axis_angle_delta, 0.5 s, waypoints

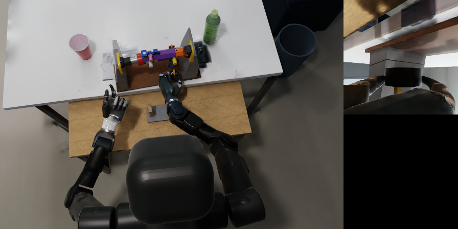R 579 -70 69, 66 -56 -50, 64 77 -1, 50, tips -20 89 158, -25 158 173, -25 101 110, -42 106 103, -57 111 98. L 471 190 244, 51 -3 86, 82 -29 -49, 26, tips 7 94 164, 4 135 179, 26 102 112, 42 102 104, 58 110 101. Camera 7 -12 1219, 32 -2 -95, -11 -99 -1

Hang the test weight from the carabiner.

right position: 1.6 0.9 0.5; rotation: 0.56 -0.58 0.59 0.9; gripper: 0.0; thumb: 0.0 -0.1 0.0; index: 0.0 0.0 0.0
left rotation: -0.81 0.50 -0.30 0.1; gripper: 3.2; thumb: 0.0 0.1 0.0; index: 0.0 0.0 0.0
